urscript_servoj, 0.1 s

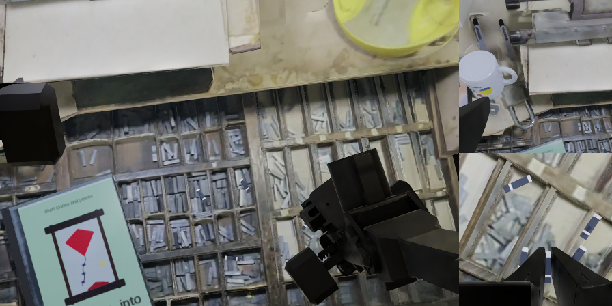R joints 16 107 35 -5 1 -18, 277 -155 -87, 23 5 -97, 54 -84 8, 3. L joints -1 70 74 -45 1 -1, 350 224 277, 76 -2 -65, -1 -100 2, 86. Camera 98 12 797, 33 -2 -94, -5 -100 0
servoj([0.2728, 1.8655, 0.6127, -0.0804, 0.0120, -0.3090]) # right
rq_move(247) # right
servoj([-0.0097, 1.2132, 1.2856, -0.7786, 0.0110, -0.0141]) # left
rq_move(0) # left

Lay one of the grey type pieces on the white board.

servoj([0.2727, 1.8520, 0.6119, -0.0898, 0.0119, -0.3086]) # right
rq_move(255) # right
